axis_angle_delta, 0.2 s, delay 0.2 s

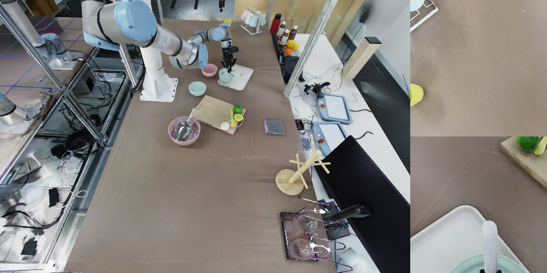R 539 117 113, 21 -40 -89, -88 -48 1, 14. L 469 805 271, 11 4 -99, -20 -98 -6, 88. Camera 408 -1129 1009, -2 57 -82, 100 5 1

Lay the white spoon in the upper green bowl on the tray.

right position: 0.0 0.1 -2.0; rotation: 0.23 -0.90 -0.37 0.1; gripper: 0.0
